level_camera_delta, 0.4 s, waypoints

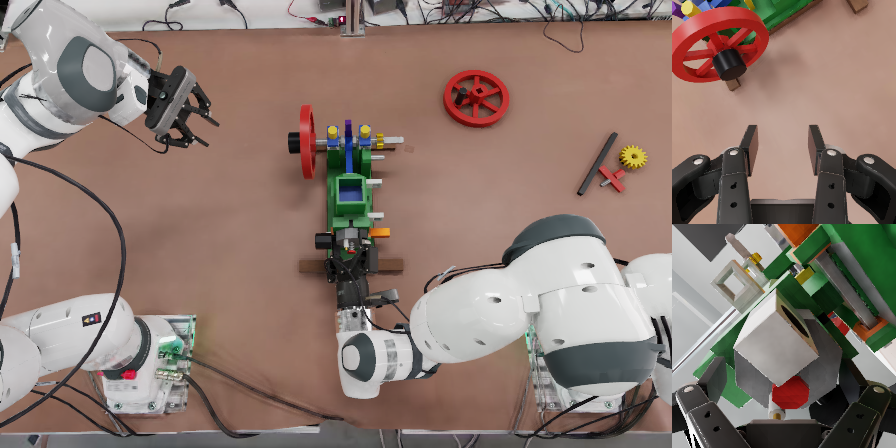R 3 903 288, -8 -2 100, -67 74 -4, 88. L -295 742 467, 42 91 0, -46 21 -86, 43. Camera 1042, -3 94 33, 100 3 0

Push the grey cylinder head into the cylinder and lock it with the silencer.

R501501487500501501500 L500500500500500501499
